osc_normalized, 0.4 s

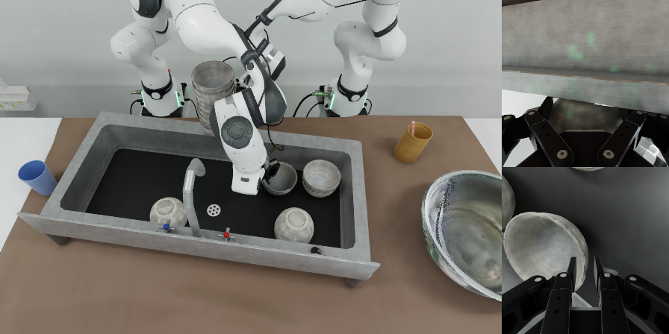R 519 12 73, -23 22 -95, 46 -83 -31, 24. L 348 -127 135, 87 -48 -10, 48 88 -1, 85. Camera 1046 -44 895, -58 2 -81, 1 100 2

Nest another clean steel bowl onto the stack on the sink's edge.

[-0.010, -0.012, 0.128, 0.002, 0.003, 0.005, 1.00, 0.000, 0.000, 0.000, 0.000, 0.000, 0.000, -0.86]
